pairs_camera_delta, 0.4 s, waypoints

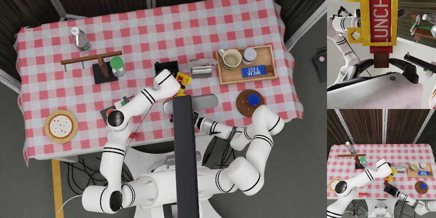R 37 -12 1691, -71 -40 -59, -53 -26 81, 29, tips 2 74 129, 4 126 136, -8 89 82, -26 88 79, -46 93 78. L 62 -95 1676, 81 22 55, -50 -24 83, 62, tips -3 56 133, -3 136 141, 9 85 83, 27 86 78, 45 93 75. Camera 1814, 0 -17 -99

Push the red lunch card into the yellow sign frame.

R: position x=+5 y=-15 z=-1 rotation rx=+0.0 ry=+0.3 rz=-0.6 grip=-29 thumb thumb_x=+0 thumb_y=+0 thumb_z=+0 index index_x=+0 index_y=+0 index_z=+0 middle middle_x=+0 middle_y=+0 middle_z=+0 little little_x=+0 little_y=+0 little_z=+0 | L: position x=+0 y=+0 z=+0 rotation rx=+0.1 ry=+0.1 rz=+0.2 grip=-45 thumb thumb_x=+0 thumb_y=-1 thumb_z=+0 index index_x=+0 index_y=+0 index_z=+0
